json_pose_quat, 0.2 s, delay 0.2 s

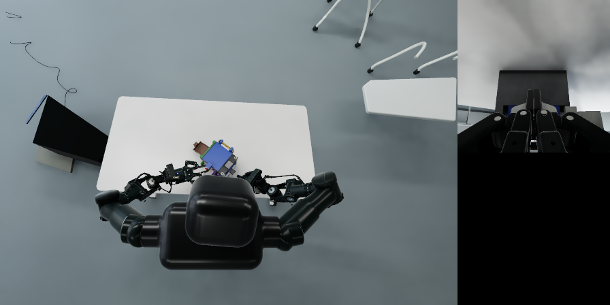R 274 -109 68, 44 56 -70, -79 61 0, 3. L 302 75 116, 35 -90 -25, -93 -37 2, 29. Camera 10 -45 1283, 31 0 -95, 2 -100 1
{"right": {"position": [0.274, -0.109, 0.068], "rotation": [0.346, -0.407, 0.829, 0.168], "gripper": 0.003}, "left": {"position": [0.302, 0.075, 0.116], "rotation": [0.351, 0.655, -0.441, 0.504], "gripper": 0.029}}

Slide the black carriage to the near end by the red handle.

{"left": {"position": [0.312, 0.079, 0.119], "rotation": [0.343, 0.656, -0.436, 0.511]}}
